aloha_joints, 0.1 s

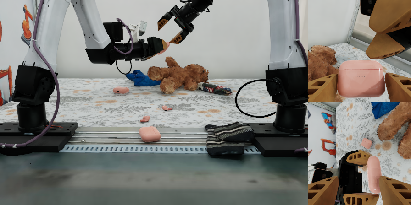R joints 27 102 90 -34 -27 44, 397 -21 234, 34 69 -64, 4 -69 -72, 53. L joints -27 113 47 67 38 -20, 392 0 183, 44 -90 4, -85 -41 33, 60. Camera -617 -5 263, 96 3 -27, 3 -100 0
[-0.468, 1.968, 0.826, 1.176, 0.670, -0.343, 0.65, 0.470, 1.780, 1.563, -0.593, -0.478, 0.761, 0.57]

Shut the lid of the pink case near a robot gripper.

[-0.467, 1.966, 0.824, 1.178, 0.677, -0.337, 0.54, 0.472, 1.779, 1.574, -0.596, -0.475, 0.765, 0.56]
